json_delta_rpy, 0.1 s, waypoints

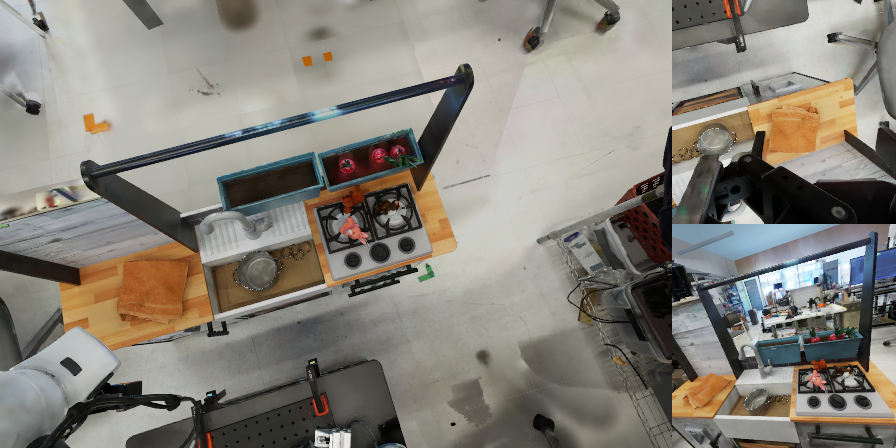R 439 167 627, -1 25 -97, 15 96 24, 91. Camera 451 -199 1232, 24 -6 -97, -25 -97 0

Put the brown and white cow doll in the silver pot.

{"arm": {"position": {"x": 0.9, "y": -4.4, "z": -2.0}, "grip": 0.85}}
